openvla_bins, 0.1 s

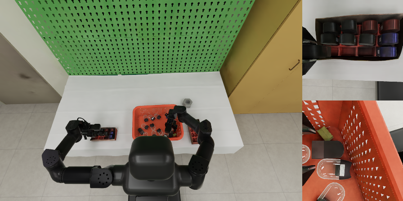R 183 267 1406, 10 69 71, -94 -16 29, 50. L -515 287 1317, 2 53 85, 1 85 -53, 22. Camera 1403, -2 -53 -85

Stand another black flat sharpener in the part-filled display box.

128 130 129 128 128 128 120 128 129 130 128 128 128 0
